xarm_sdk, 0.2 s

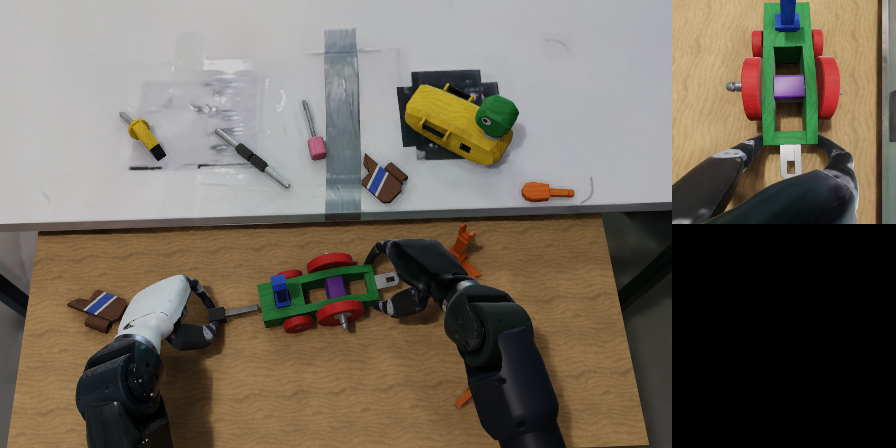R 466 -56 -32, -11 51 -85, 97 23 1, 52, tips 0 97 172, 1 165 187, -13 98 116, -31 103 119, -51 105 116. L 418 159 -39, 20 -66 -72, 95 32 -2, 17, tips 37 95 173, 37 132 183, 37 94 119, 53 96 115, 70 102 111. Camera 126 -17 905, 42 2 -91, 4 -100 0
right.set_servo_cartesian([465.6, -55.7, -32.5, 179.2, -31.6, 103.6])
right.set_gripper_position(506)
right.move_thumb(0.1, 96.6, 171.6)
right.move_index(1.2, 165.0, 187.1)
right.move_middle(-13.1, 97.9, 116.4)
right.move_ring(-30.8, 102.8, 119.0)
right.move_little(-51.4, 104.5, 115.5)
left.set_servo_cartesian([417.9, 159.2, -38.6, -178.4, 43.8, 109.6])
left.set_gripper_position(171)
left.move_thumb(36.6, 94.5, 172.6)
left.move_index(37.3, 131.8, 182.5)
left.move_middle(37.2, 94.0, 118.8)
left.move_ring(53.3, 96.2, 114.9)
left.move_little(70.4, 102.2, 111.5)

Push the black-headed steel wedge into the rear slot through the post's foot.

right.set_servo_cartesian([464.5, -57.1, -34.7, 179.8, -31.4, 103.3])
right.set_gripper_position(15)
right.move_thumb(0.1, 96.3, 171.6)
right.move_index(1.2, 164.3, 187.2)
left.set_servo_cartesian([419.0, 153.0, -39.2, -178.2, 44.1, 109.5])
left.set_gripper_position(0)
left.move_thumb(36.6, 94.4, 172.6)
left.move_index(37.3, 131.7, 182.5)
left.move_little(70.4, 102.2, 111.4)
